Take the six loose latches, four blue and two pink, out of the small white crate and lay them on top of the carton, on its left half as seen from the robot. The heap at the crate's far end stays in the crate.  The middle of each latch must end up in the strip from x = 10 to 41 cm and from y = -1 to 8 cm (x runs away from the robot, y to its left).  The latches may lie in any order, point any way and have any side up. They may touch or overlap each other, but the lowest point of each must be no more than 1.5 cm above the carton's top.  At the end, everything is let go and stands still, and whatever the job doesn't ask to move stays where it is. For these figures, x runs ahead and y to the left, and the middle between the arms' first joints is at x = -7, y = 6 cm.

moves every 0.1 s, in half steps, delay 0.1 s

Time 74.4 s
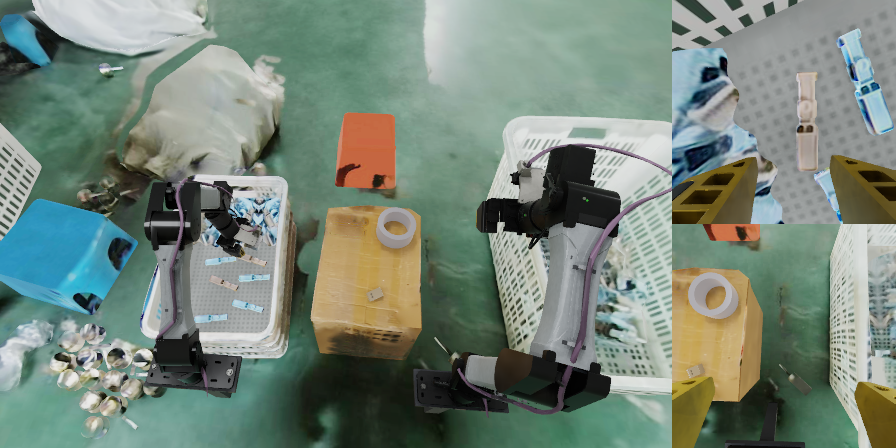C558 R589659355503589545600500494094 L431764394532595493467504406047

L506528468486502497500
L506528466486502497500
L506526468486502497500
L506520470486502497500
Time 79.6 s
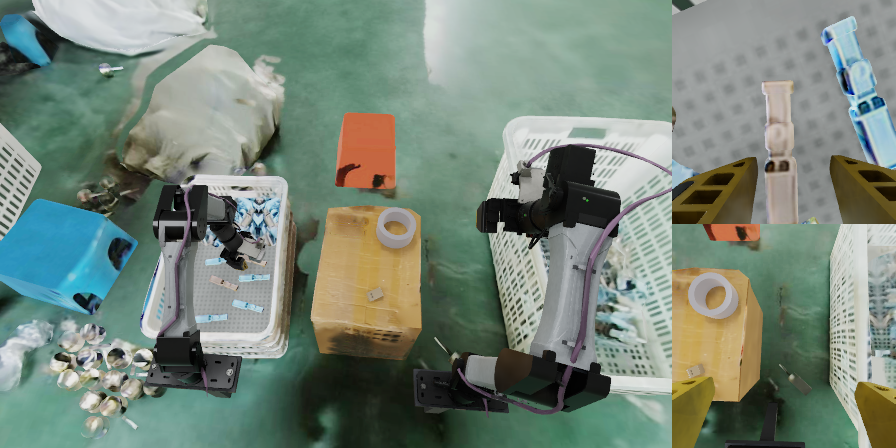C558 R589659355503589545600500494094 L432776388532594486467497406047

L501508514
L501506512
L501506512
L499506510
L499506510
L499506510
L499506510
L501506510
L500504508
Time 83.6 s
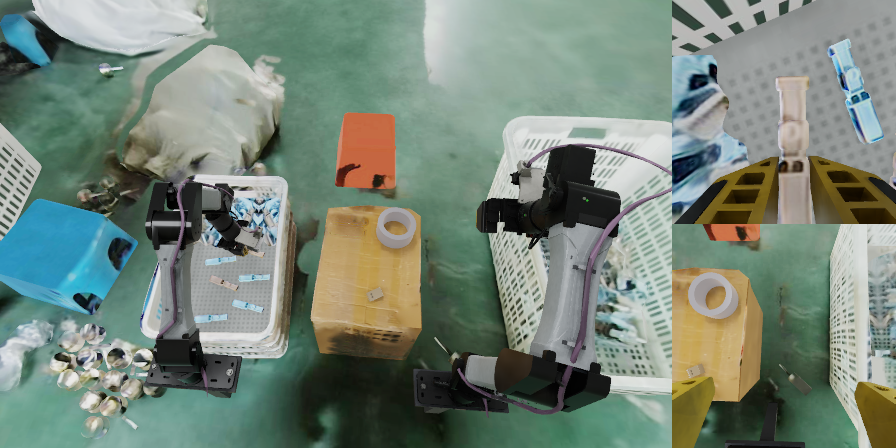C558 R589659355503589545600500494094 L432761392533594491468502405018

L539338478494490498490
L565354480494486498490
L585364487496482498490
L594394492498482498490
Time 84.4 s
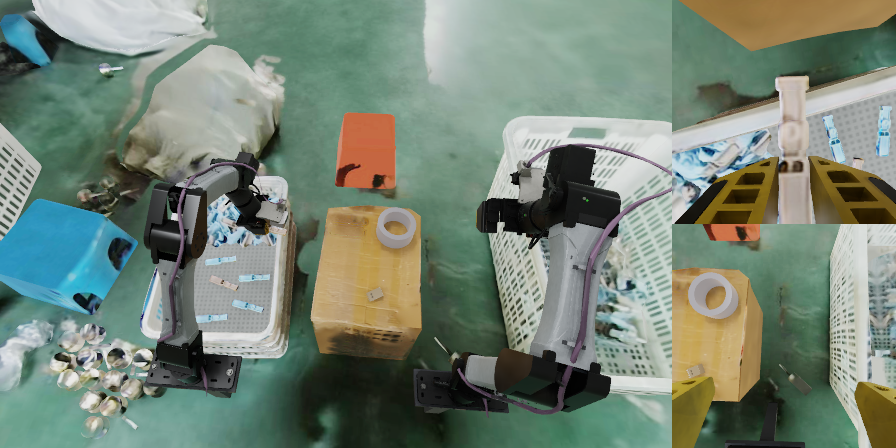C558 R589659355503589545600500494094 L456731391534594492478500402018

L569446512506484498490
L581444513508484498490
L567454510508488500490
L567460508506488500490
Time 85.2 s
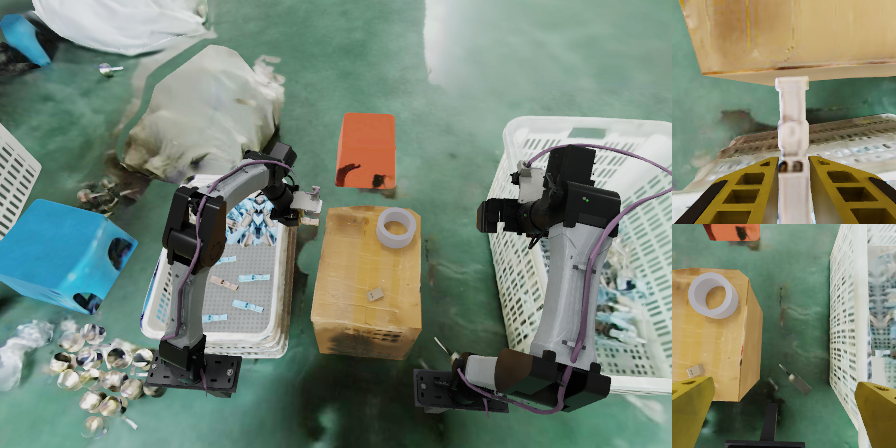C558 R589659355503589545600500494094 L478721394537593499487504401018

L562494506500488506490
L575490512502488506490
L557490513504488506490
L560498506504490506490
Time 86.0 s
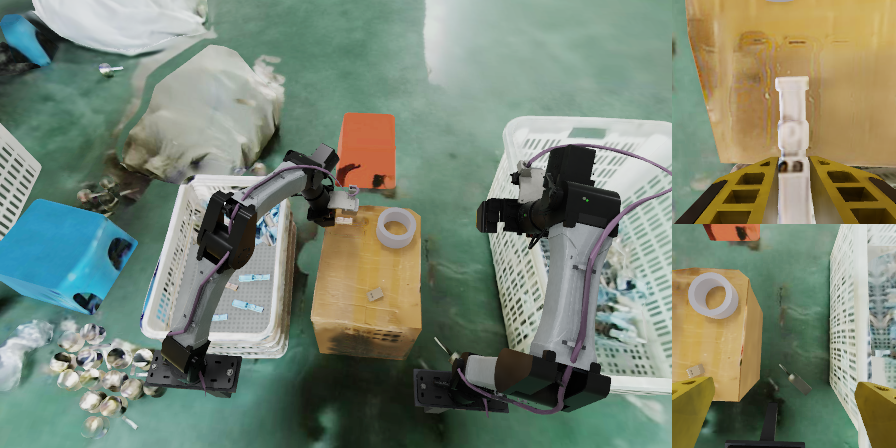C558 R589659355503589545600500494094 L503723394537593499493502400018

L522528507506494504490
L511516513508496504490
L507516518510496501490
L505520516508498502490
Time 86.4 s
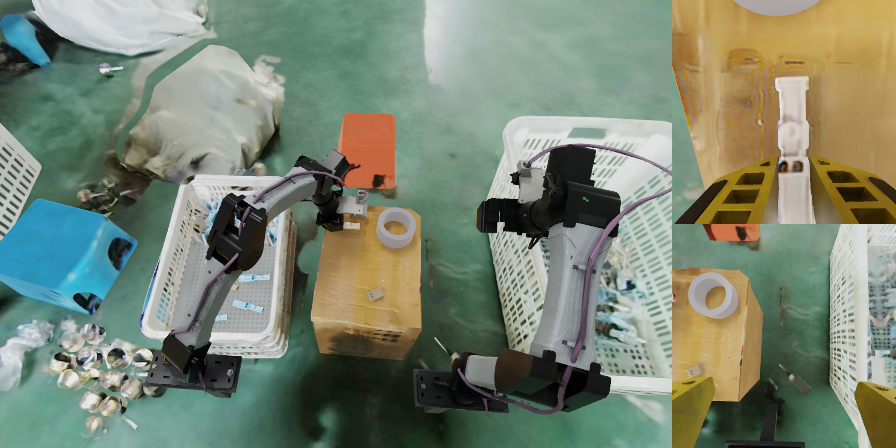C558 R589659355503589545600500494094 L506727393535593498494500400018

L505522516508498502490
L503522512506498504490
L502524508506498504490
L502522508508500504490
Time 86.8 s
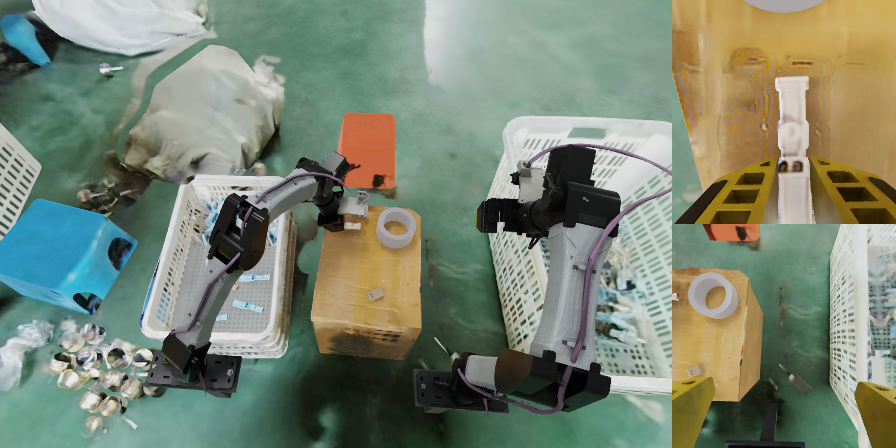C558 R589659355503589545600500494094 L506729394536593499495501400018

L502520508508500504490
L501518510508500504490
L501518510508500504490
L498516508506498504490
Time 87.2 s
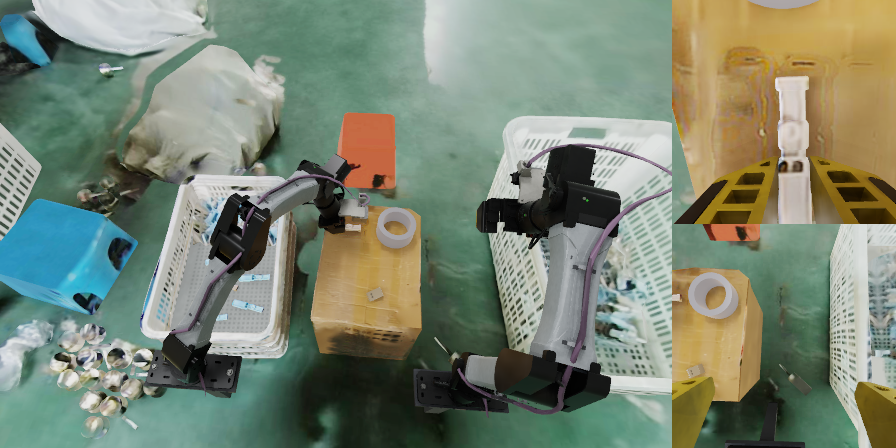C558 R589659355503589545600500494094 L507731394536593499494501400018

L498514508506498504490
L498512506506500504490
L498510506506500504490
L498510506506500504490
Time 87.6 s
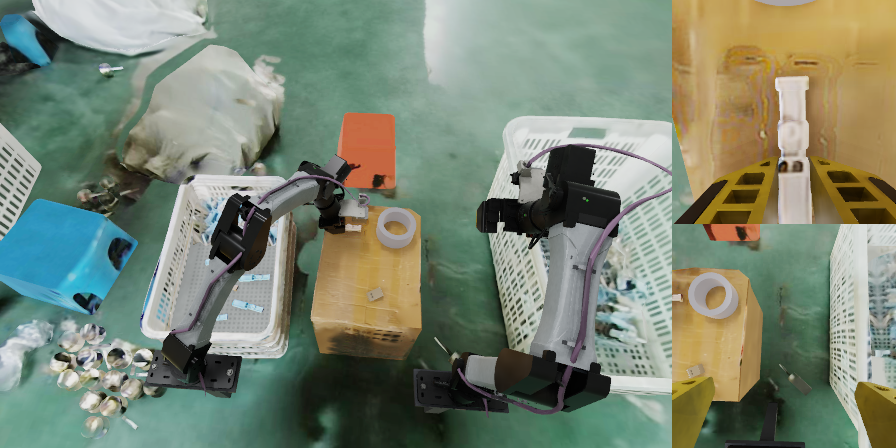C558 R589659355503589545600500494094 L507732394536593499495501400018

L496508506506500504490
L498508506506500504490
L496510506506500504490
L498508506506500504490
L498508506506500504490
L498508506506500504490
L498508506506500504490
L498508506506500504490
L498508506506500504490
L498508506506500504519
L498506506506500504519
L498504506504500502516
L498500504
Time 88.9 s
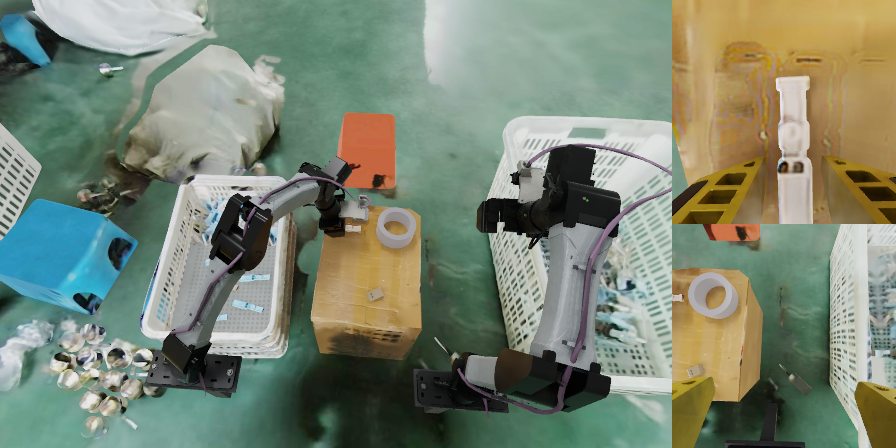C558 R589659355503589545600500494094 L507733394535594501495503400035

L498500504
L498500504
L496480508
L495460512
L477426517
L457396523
L430412510
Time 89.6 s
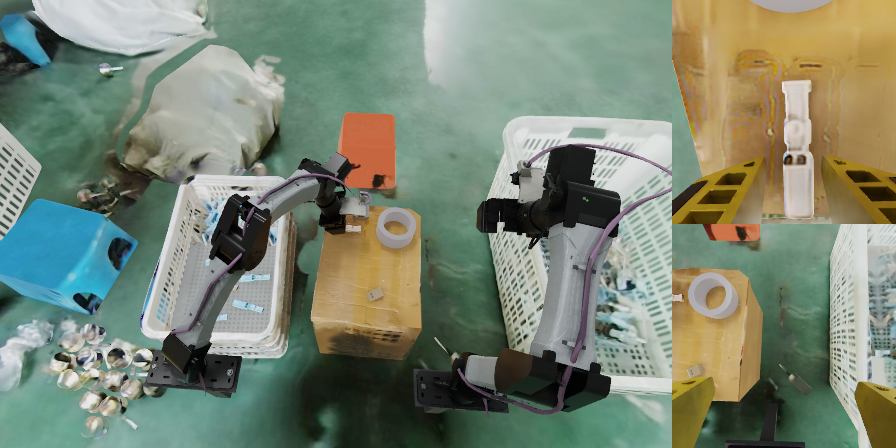C558 R589659355503589545600500494094 L507729395535594501494504400035

L406430504500498502500
L394440496
L428448494
L438460496506502498500
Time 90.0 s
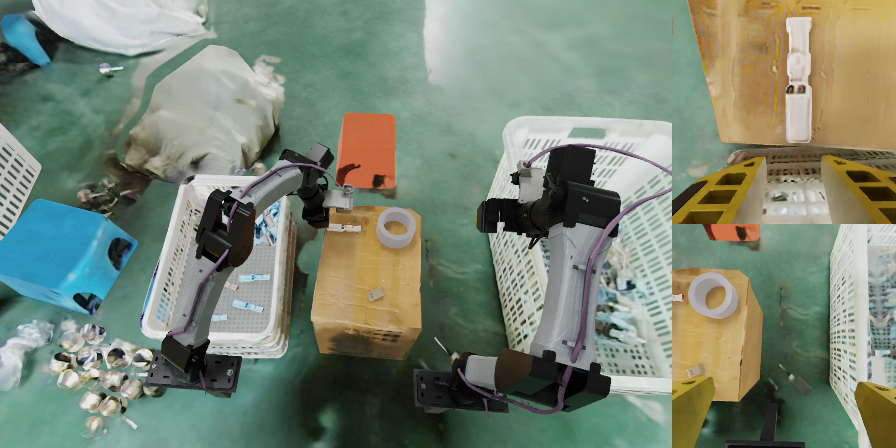C558 R589659355503589545600500494094 L493724396532595500497501400035

L436472494506500498500
L421480491506498500500
L440472500510500497500
L439472512512498497500
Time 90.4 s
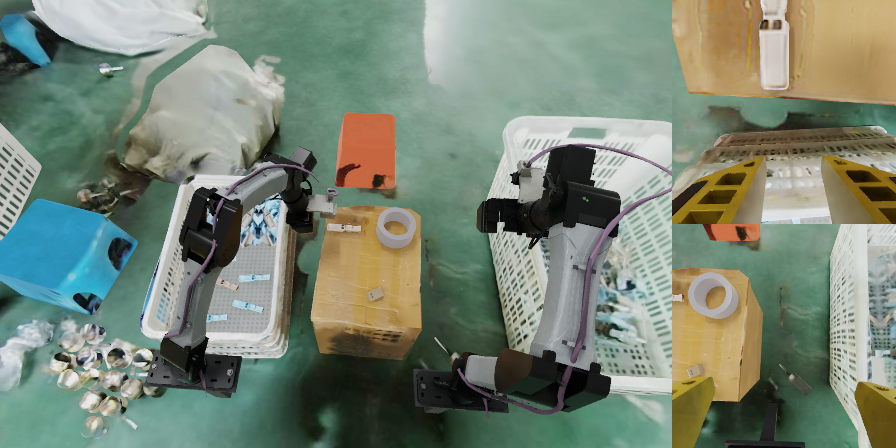C558 R589659355503589545600500494094 L482726392529596497498497400035

L437478512514498497500
L422490505510496499500
L436486506510498499500
L437488512512496501500
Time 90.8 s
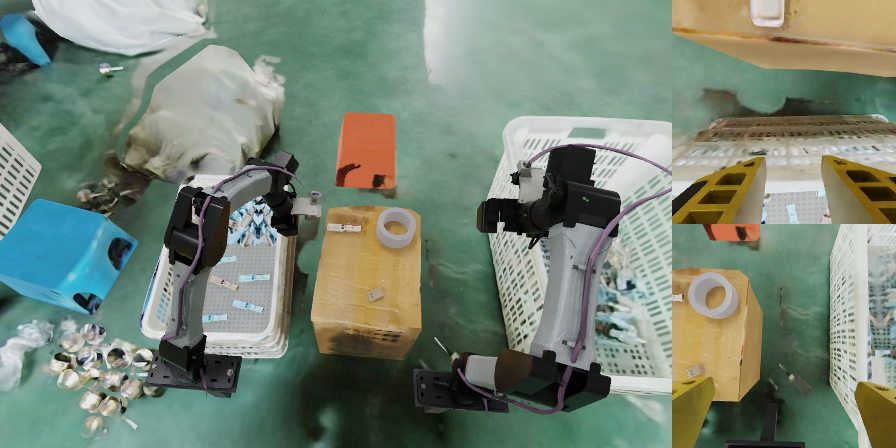C558 R589659355503589545600500494094 L472729391529596498502497400035

L436492510512498501500
L424498506510496503500
L438490510510498501500
L437494512510496503507
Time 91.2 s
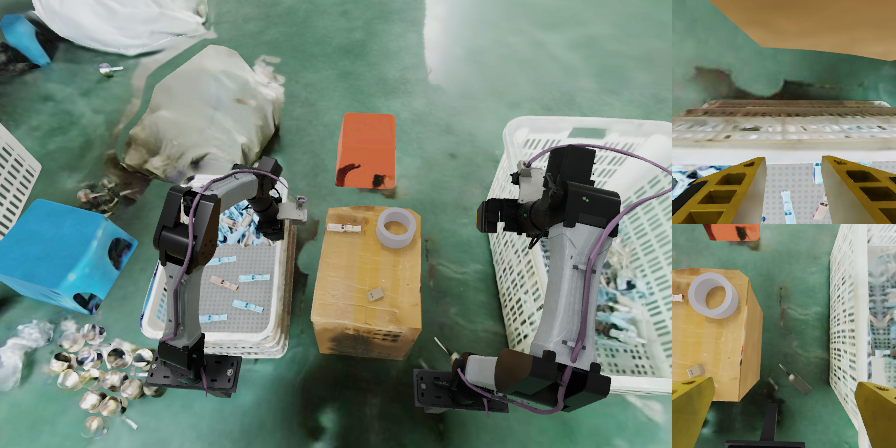C558 R589659355503589545600500494094 L460734390526597498506497400035

L436498510510498503507
L426506504510496503500
L438498508510496503500
L437500512510496503500
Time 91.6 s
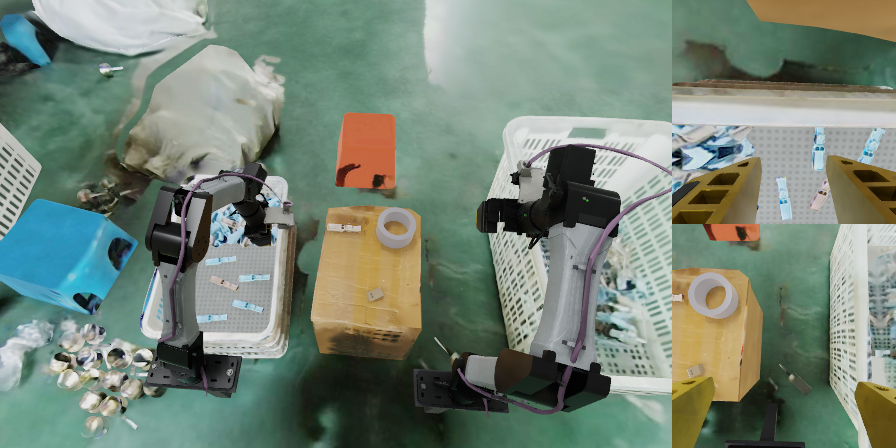C558 R589659355503589545600500494094 L452738389524597498509496400042

L437502516510498503500
L426512510508496504500
L438506508506498504500
L438514504506498504500
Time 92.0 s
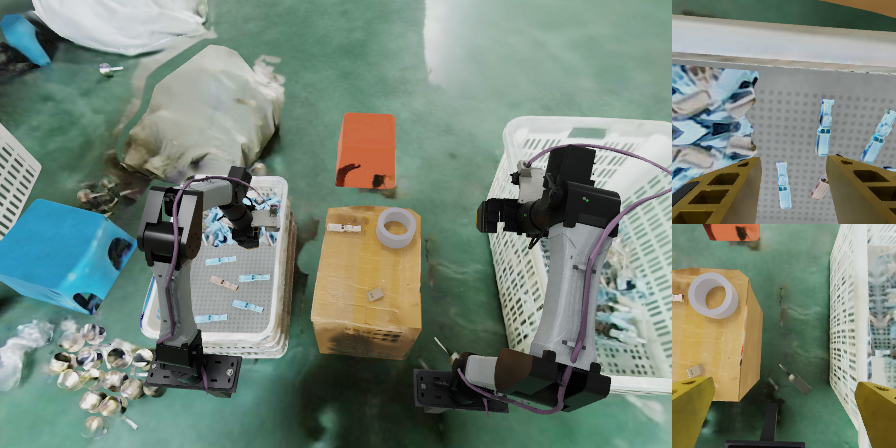C558 R589659355503589545600500494094 L442742390522597501512498401042

L438524504504500504500
L426536498502498506500
L438530500
L436536498500498506500
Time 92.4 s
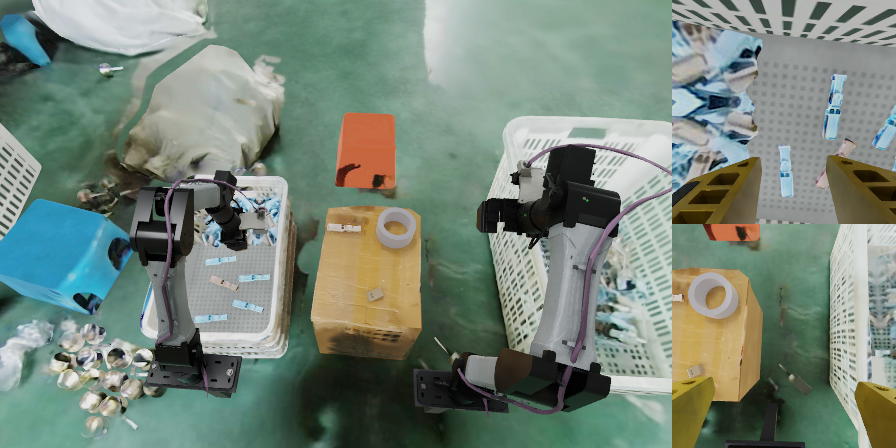C558 R589659355503589545600500494094 L432746390521598503515500401042

L438540496
L428548496498500504500
L440538494
L440538496
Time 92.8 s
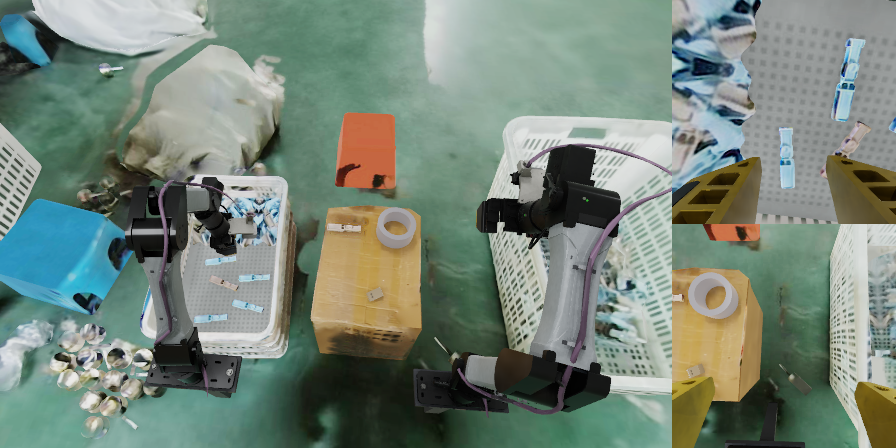C558 R589659355503589545600500494094 L423753390519598503518499402042

L444538497
L444540497
L446542495
L456534499
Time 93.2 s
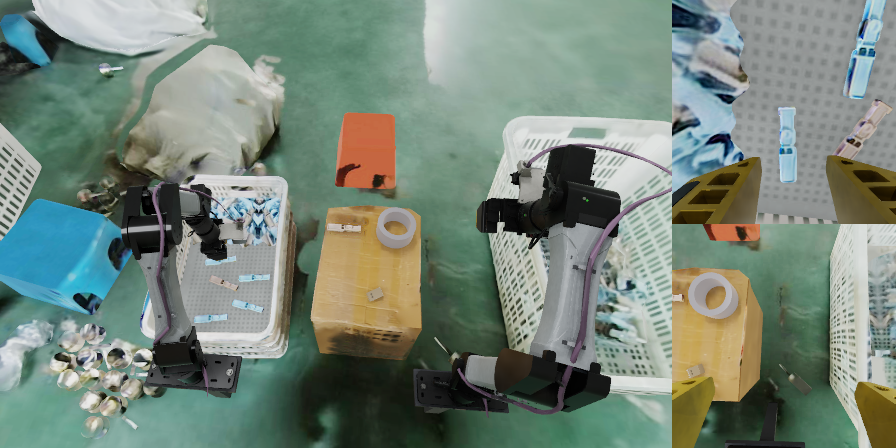C558 R589659355503589545600500494094 L415760389518598502518499402042

L466526502
L474520504
L476516505
L478512507
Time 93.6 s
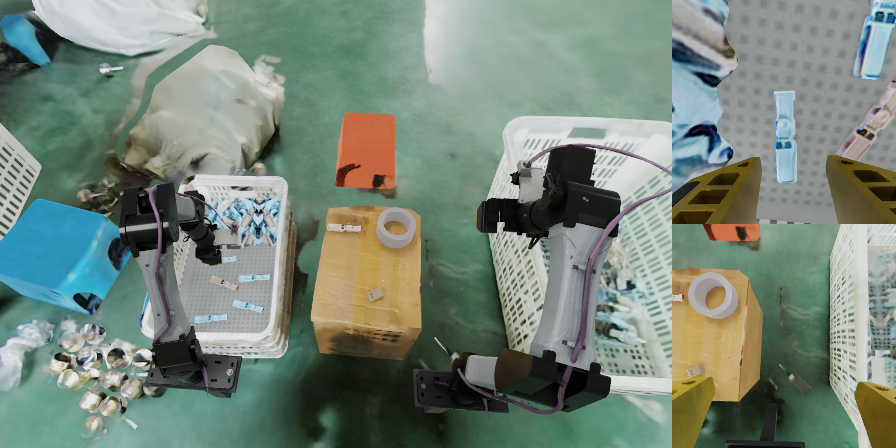C558 R589659355503589545600500494094 L410766388518598501517498401042

L482508507
L484506507
L484506509
L484506509
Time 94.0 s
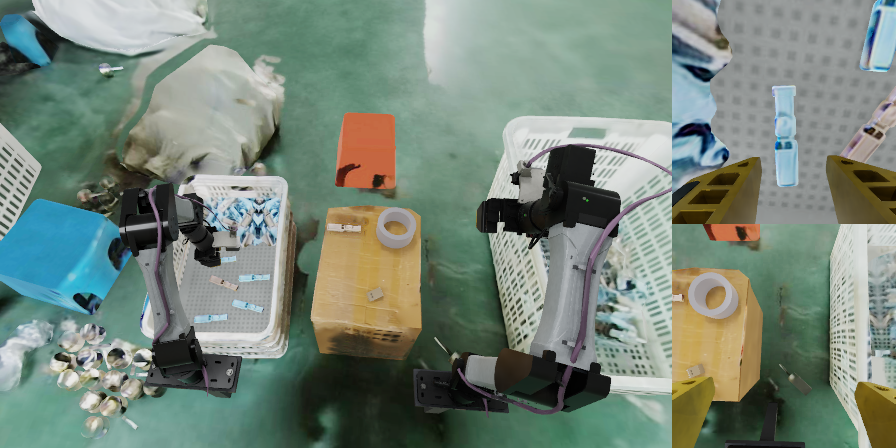C558 R589659355503589545600500494094 L409768388518598502517499401042

L484506507
L486504507
L488500507
L488498507
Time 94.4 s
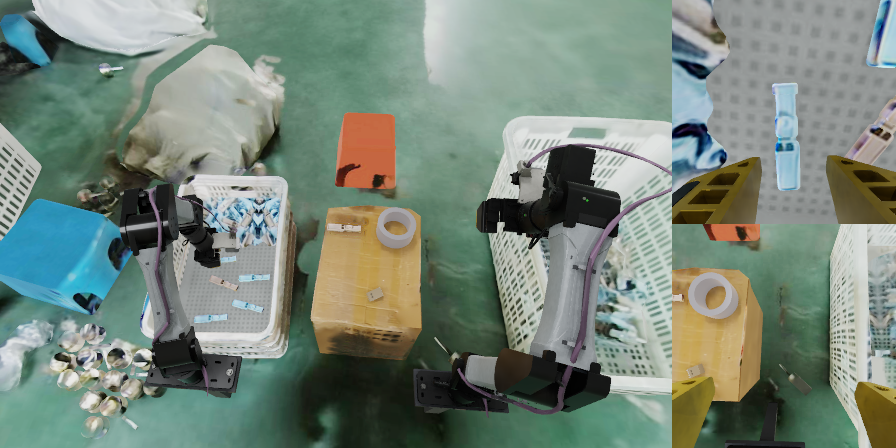C558 R589659355503589545600500494094 L408770388518598502516499401042

L488496507
L488496507
L490496507
L490496507
L490494505
L490494505
L490494505
L490494505
L490494505
L490496503
L494496500
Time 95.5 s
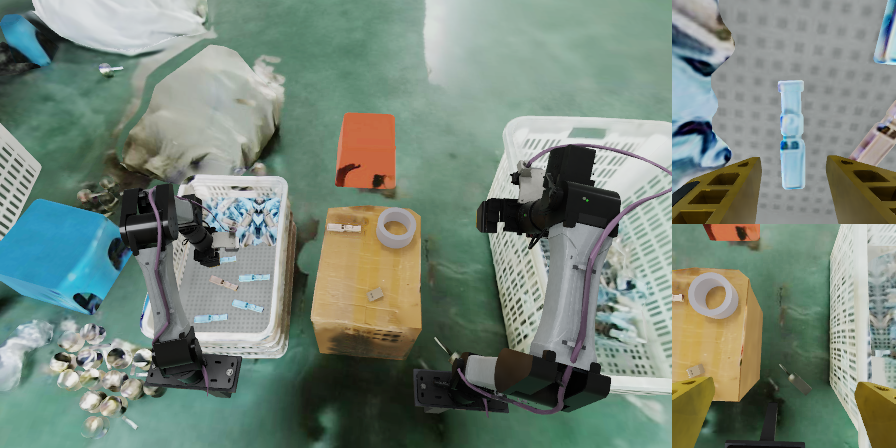C558 R589659355503589545600500494094 L407770389518598503516500401042

L498498496
L502500494
L502500494
L502500494
L502500494
L502500494
L502500494
L502500494
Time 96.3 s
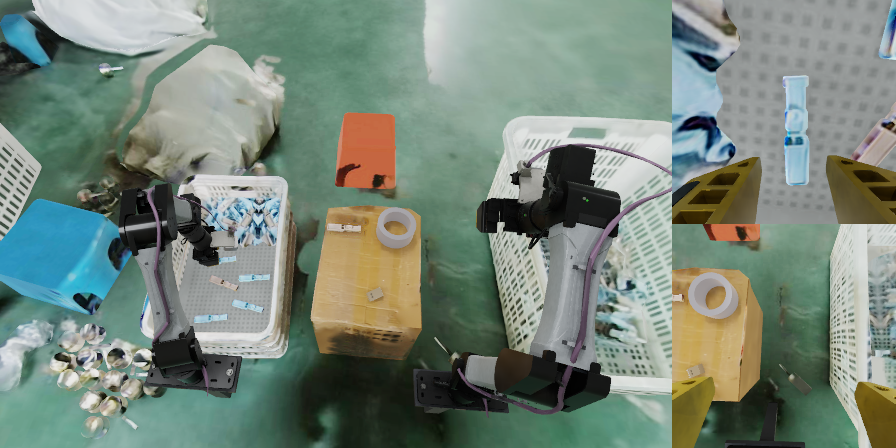C558 R589659355503589545600500494094 L407770390518598503516500401042

L502500496
hold
hold
hold
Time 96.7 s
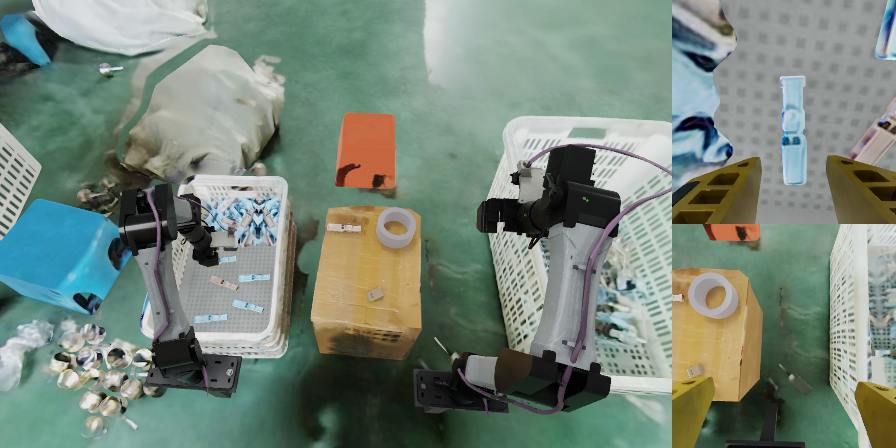C558 R589659355503589545600500494094 L407770389518598502516499401042

L498514496
L496524496
L494530496500498500500
L492528500
L492522508506498502500
L495518510506498502500
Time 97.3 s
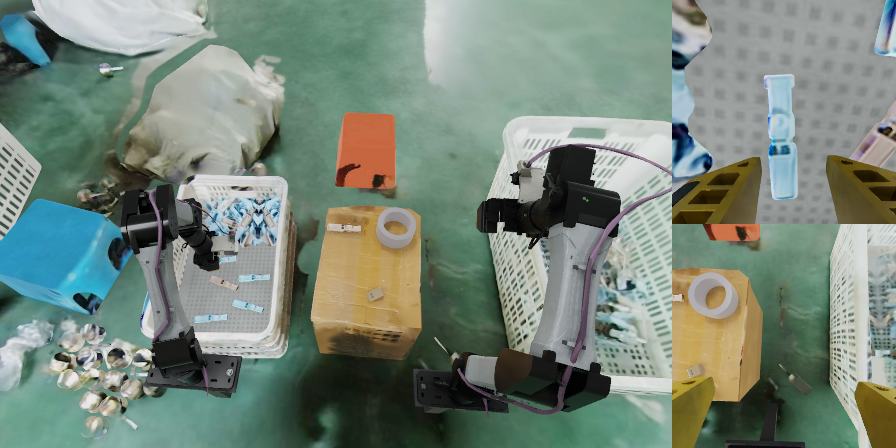C558 R589659355503589545600500494094 L407774387519598500517497401042

L495516510506498502500
L496518508
L496518508
L495514510
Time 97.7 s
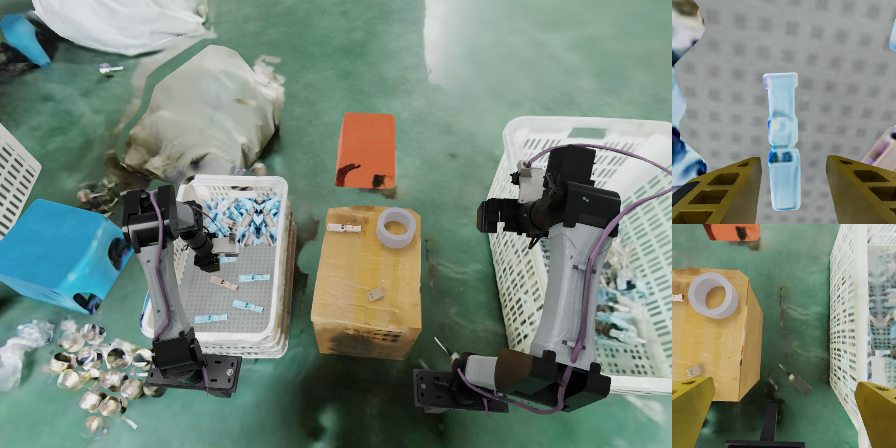C558 R589659355503589545600500494094 L407777387518598501517497401042

L497508510
L495502512
L495500510
L497500510
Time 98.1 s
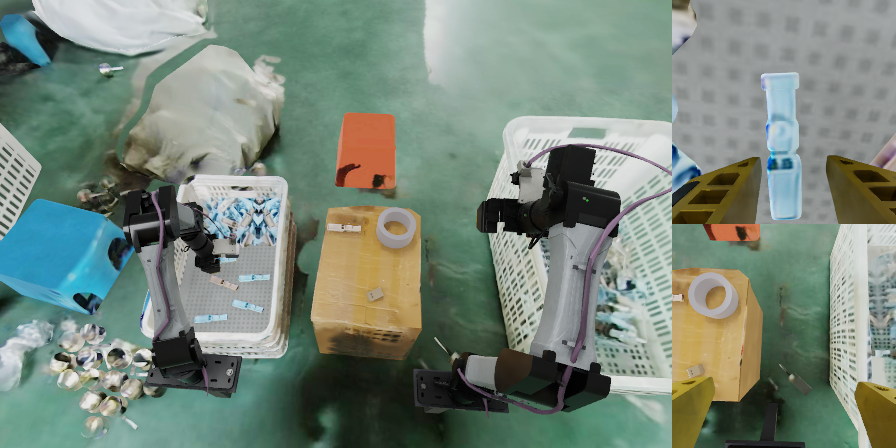C558 R589659355503589545600500494094 L406778387518598501517498401042

L496500508
L496500508
L496500508
L496500508
L496500508
L496500508
L496500506
L498500504
hold
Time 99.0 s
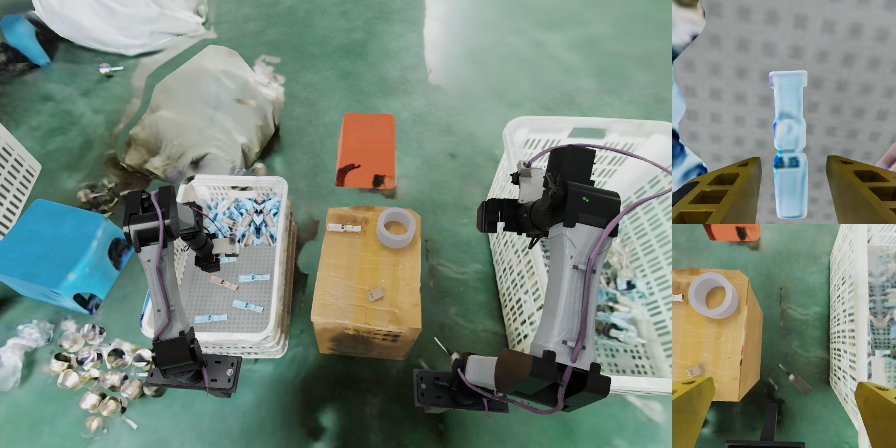C558 R589659355503589545600500494094 L406778388518598502517499401042

hold
hold
hold
L500500500500500500460
L500500498500500500460
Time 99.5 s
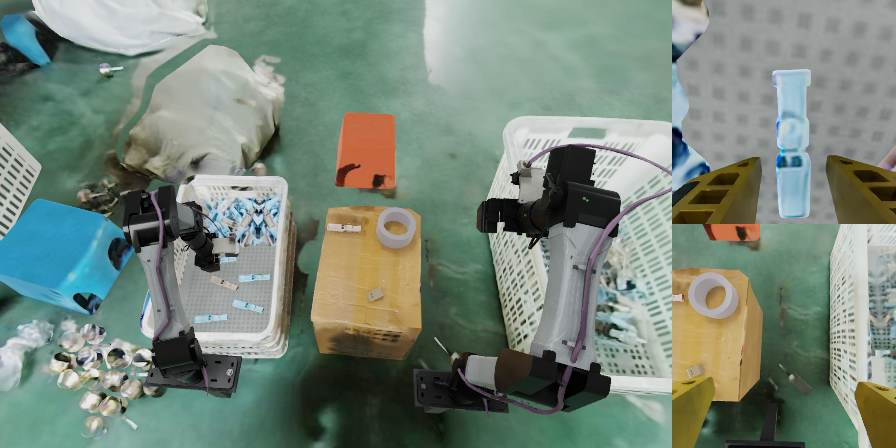C558 R589659355503589545600500494094 L406778388518598503517500401021

L500500498500500500479
L500500498500500500483
L500500498500500500483
L502500498498500500483
L506480496
L510458495
L532420494
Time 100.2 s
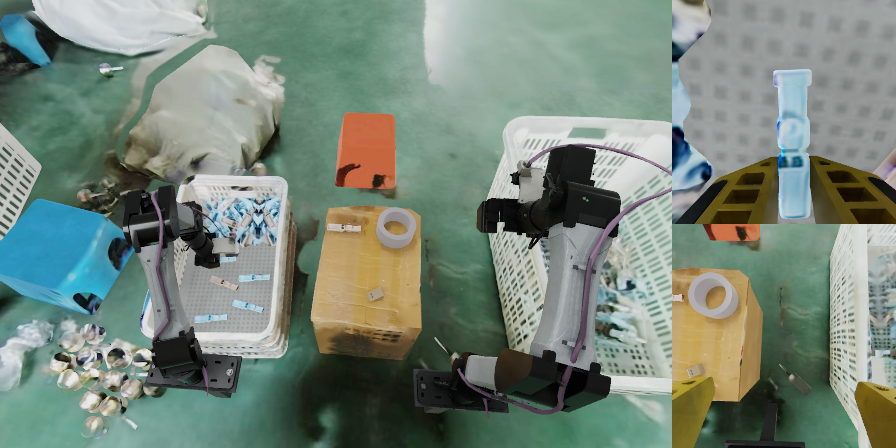C558 R589659355503589545600500494094 L406778388518598503517500401018

L554384495
L578362499
L598360500502504498490
L607374488498504498490
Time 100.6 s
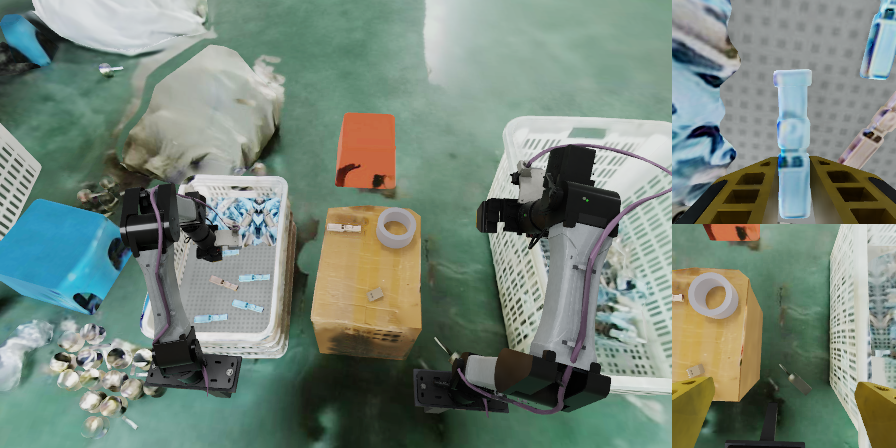C558 R589659355503589545600500494094 L415761390517598505516503401018

L611384475494504498490
L612390469492504498490
L613390471492504498490
L613388477494506498490
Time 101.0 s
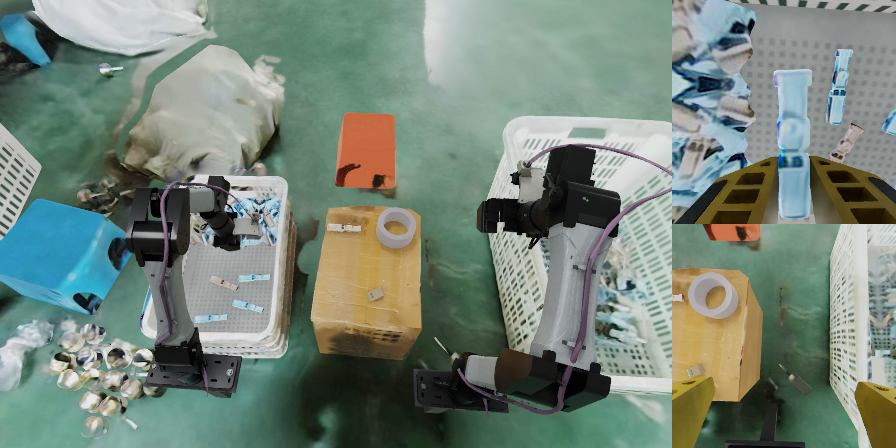C558 R589659355503589545600500494094 L431747388517598503511501401018

L613386487496506498490
L618386489498506498490
L621392485498506500490
L609408482498504500490
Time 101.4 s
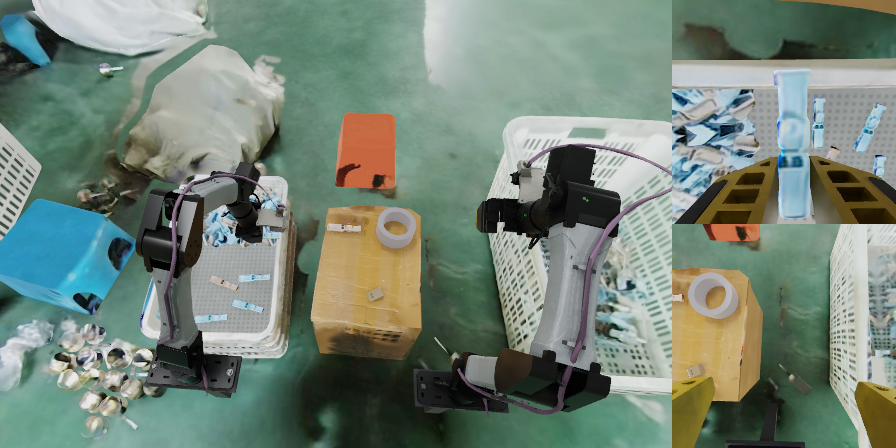C558 R589659355503589545600500494094 L450733388518598501504500400018

L595422480498504500490
L579432481
L555448485498500500490
L557462487498500502490
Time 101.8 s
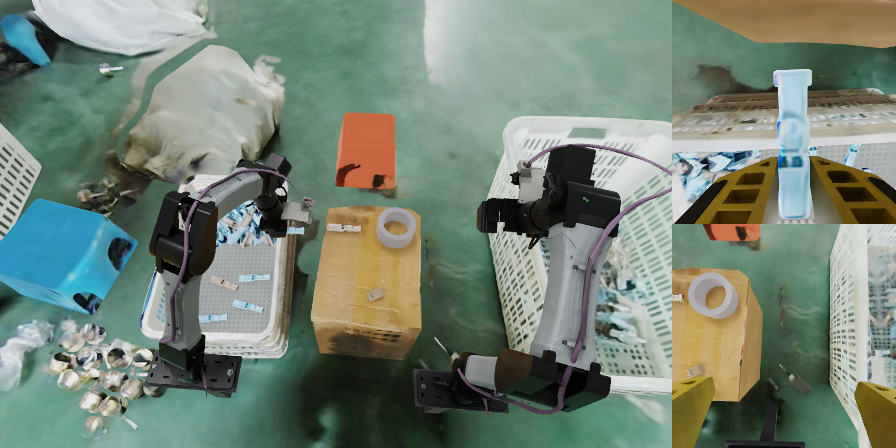C558 R589659355503589545600500494094 L467723386519598500499501400018

L567474486496502502490
L584478489498504502490
L571484488
L569492486
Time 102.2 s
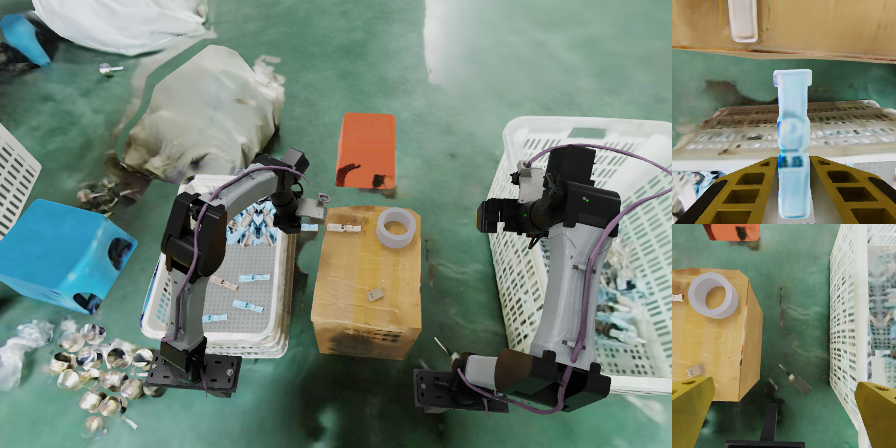C558 R589659355503589545600500494094 L477719386519598500497501400018

L569496488496500502490
L584500493498502502490
L568498492
L569506486
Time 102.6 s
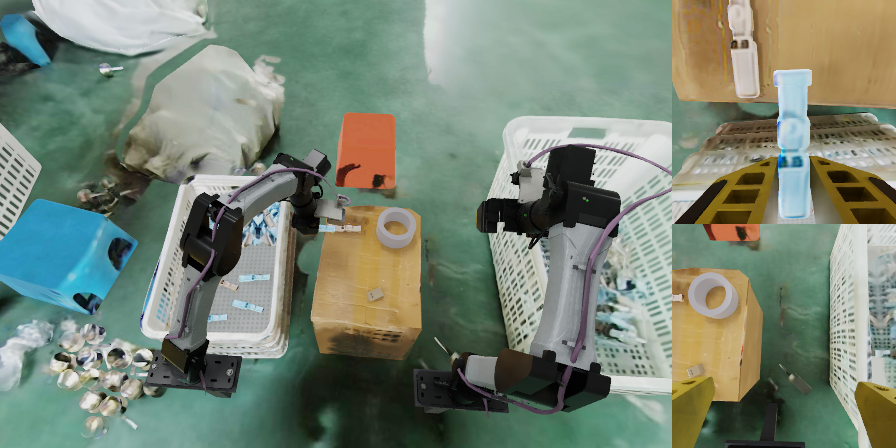C558 R589659355503589545600500494094 L489719385518598500495501400018

L569512486
L574518492
L562528492
L547532489
